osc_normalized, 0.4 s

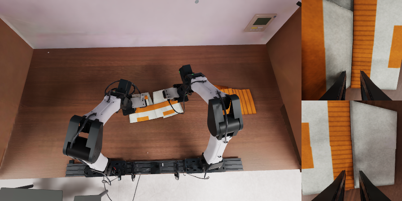R 365 -118 37, 0 35 -94, 98 20 8, 21. L 316 113 39, 14 -26 -96, -98 -19 -9, 21. Camera 27 30 901, 36 -2 -93, -3 -100 1

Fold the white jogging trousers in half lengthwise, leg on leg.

[-0.003, -0.001, -0.001, 0.006, -0.001, -0.002, 0.74, -0.002, -0.002, -0.001, -0.002, 0.002, -0.002, 0.73]
